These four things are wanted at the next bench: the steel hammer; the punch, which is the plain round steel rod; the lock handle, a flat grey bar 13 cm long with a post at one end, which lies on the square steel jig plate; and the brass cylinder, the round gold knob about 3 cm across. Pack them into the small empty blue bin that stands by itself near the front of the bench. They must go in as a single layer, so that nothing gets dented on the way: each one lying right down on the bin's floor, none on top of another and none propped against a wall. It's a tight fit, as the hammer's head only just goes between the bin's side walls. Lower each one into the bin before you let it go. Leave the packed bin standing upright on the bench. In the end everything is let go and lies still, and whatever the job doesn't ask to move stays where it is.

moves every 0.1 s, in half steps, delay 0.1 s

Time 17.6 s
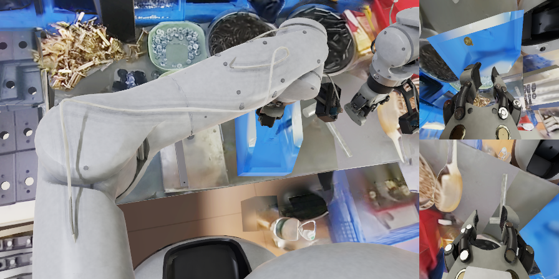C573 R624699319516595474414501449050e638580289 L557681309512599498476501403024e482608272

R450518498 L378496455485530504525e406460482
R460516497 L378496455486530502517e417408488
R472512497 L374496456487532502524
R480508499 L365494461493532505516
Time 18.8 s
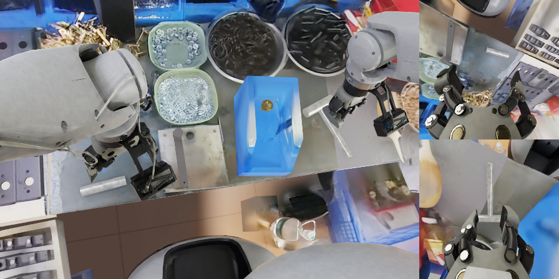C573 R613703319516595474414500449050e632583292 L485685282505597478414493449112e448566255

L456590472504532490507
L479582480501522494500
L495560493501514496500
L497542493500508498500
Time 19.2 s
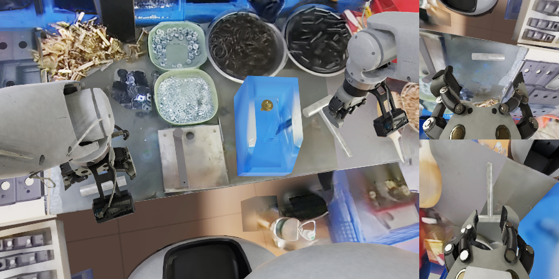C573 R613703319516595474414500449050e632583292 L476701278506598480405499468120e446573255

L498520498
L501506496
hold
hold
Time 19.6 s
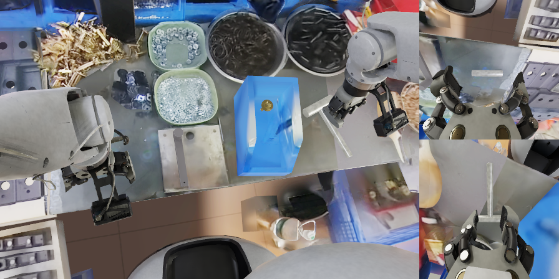C573 R613703319516595474414500449050e632583292 L476705277506598480404500470120e447576257

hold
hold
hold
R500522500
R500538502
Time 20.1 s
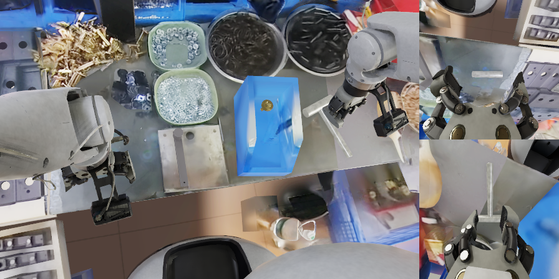C573 R613704319516595474414500449050e631584292 L476705278506598480404500471120e447576257

R498538498
R498530500
R498526502
R498522502
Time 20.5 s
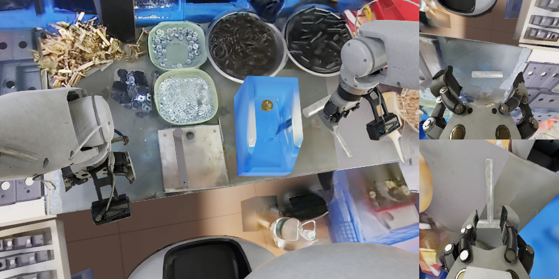C573 R613711319516595474414500450050e630589293 L476705277506598480404500471120e447576257

R498518500
R498516502
R498514502
R498514502
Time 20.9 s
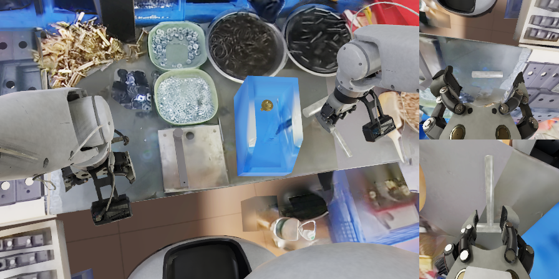C573 R613714319516595474414500450050e629592293 L476705277506598480404500471120e447576257

R498514502
R498510502
R498504502500500502460
R498500502500500502460
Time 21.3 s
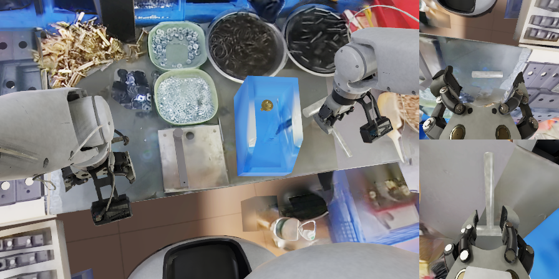C573 R613717319516595473414500449043e628594293 L476705277506598480404500471120e447576257

R500500502500500500464
R500500502500500500483
R500500502500500500484
R500500502500500500484
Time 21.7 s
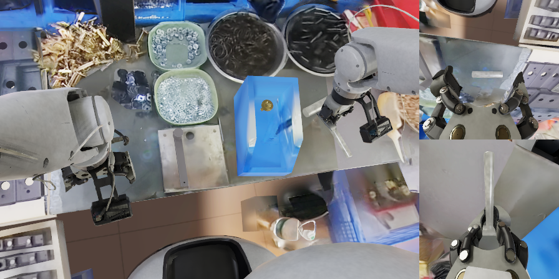C573 R613717319515595473414500449016e628593293 L476705277506598480404500471120e447576257

R500500500500500500484
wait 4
R500486500
R500472500
R500452502510516502490
R499440504517530505490
R500434502524550512490
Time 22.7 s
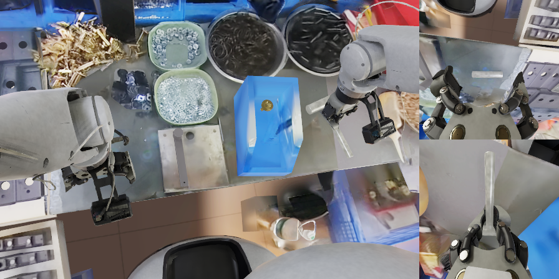C573 R613711318513596477410502456016e633588291 L476705277506598480404500471120e447576257

R497432506533566518490
R496432501530572523490
R492432499526572527490
R492434501524572528490
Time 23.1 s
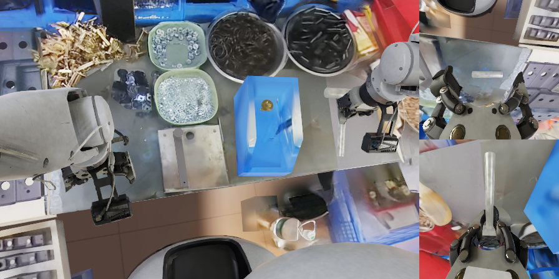C573 R613699319495600496400495503016e653580280 L476705277506598480404500471120e447576257

R489434502521574532490
R484440499516574535490
R480444499514572537490
R472450495510572538490
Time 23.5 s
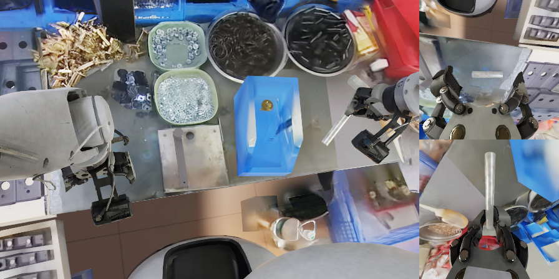C573 R612688319478596517419472551016e673585261 L476705277506598480404500471120e447576257

R469454493507572540490
R463462490503570541490
R460468487501570541490
R452474484497570540490
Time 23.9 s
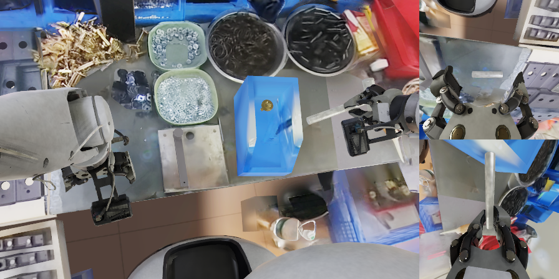C573 R606680318467587536467453582016e681592248 L476705277506598480404500471120e447576257

R445480476493568539490
R439486475493566539490
R432492472491564539490e482506544
R428496469489564539490e471510564
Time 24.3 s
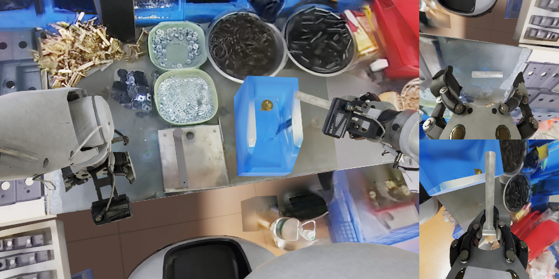C573 R596677315467579552529456585016e680594249 L476705277506598480404500471120e447576257

R423498467489562539490
R421498466492562537490
R418496468492562537490
R404494465495528530490
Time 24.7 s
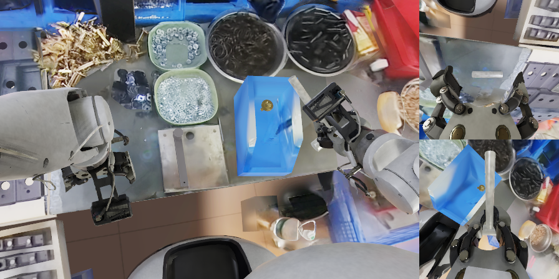C573 R584676310475575561575475561016e672600262 L476705277506598480404500471120e447576257

R446500474492550533490e457750397
R448502471489574543490e396804334
R460504475488588547490e353804290
R474512473485600550490e321774263
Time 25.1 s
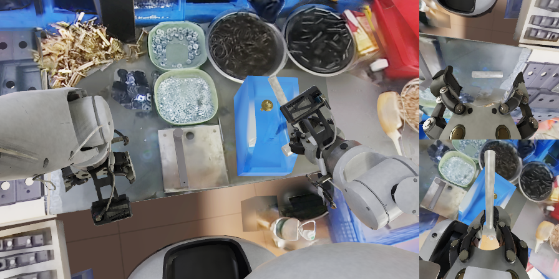C573 R568674306472570566584484552016e663627257 L476705277506598480404500471120e447576257

R504524476480596543490e332708273
R520534475478582535490e353640301
R520530477482552521490e406570370
R499514482490514510490
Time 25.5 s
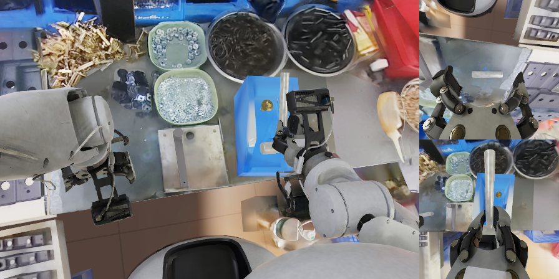C573 R566675303488570570599506512016e642658231 L476705277506598480404500471120e447576257

R500492502
R501490506
R501490506
R501490506
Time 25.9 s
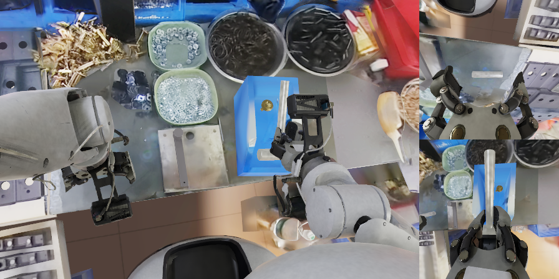C573 R566677302488572569599509508016e639660226 L476705277506598480404500471120e447576257

R501492504
R501494504
R500496502
R500498502
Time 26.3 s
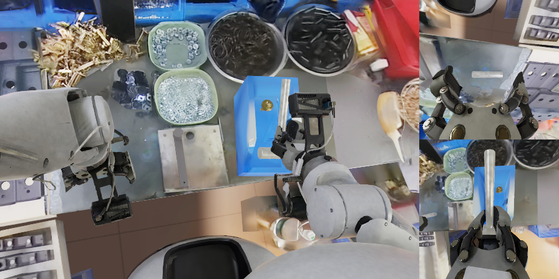C573 R566676302488571569599509508016e639660226 L476705277506598480404500471120e447576257

hold
hold
R498518500505496505490
R498538500512490512490
R509550493505494505490e520490432
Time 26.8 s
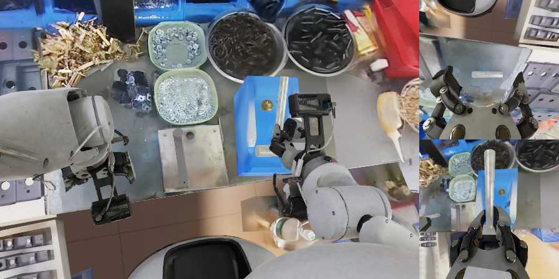C573 R564677303483567572598513511016e640659224 L476705277506598480404500471120e447576257

R514546492e485502433
R505532493
R505522495
R506516499e476504459
